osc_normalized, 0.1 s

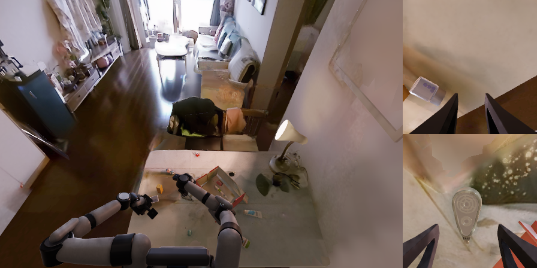R 471 31 66, -4 14 -99, 86 -50 -10, 64. L 313 253 134, 0 -4 -100, -80 60 -2, 28. Camera -117 -56 1207, 71 -1 -71, 1 -100 2

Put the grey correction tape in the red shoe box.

[0.000, 0.015, -0.076, 0.000, 0.000, 0.000, -0.43, 0.000, 0.000, 0.000, 0.000, 0.000, 0.000, 0.35]
